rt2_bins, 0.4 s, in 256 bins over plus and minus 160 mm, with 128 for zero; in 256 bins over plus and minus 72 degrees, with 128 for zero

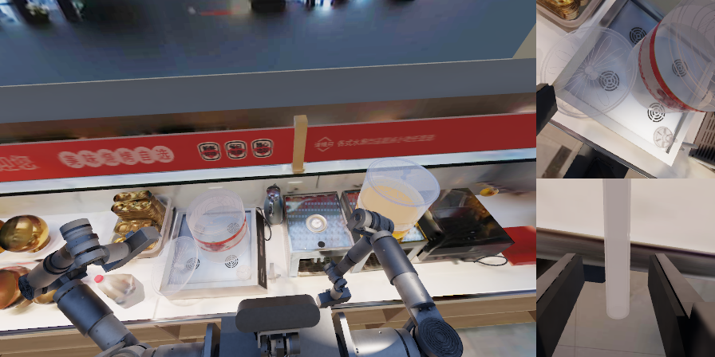R 271 -290 29, 0 0 -100, 14 -99 0, 31. L 361 432 614, 57 3 -82, 48 -82 30, 80. Camera -79 12 1380, 69 -2 -73, -6 -100 -3

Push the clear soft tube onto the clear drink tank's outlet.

0 128 128 122 128 128 128 186 128 128 128 128 128 128 0
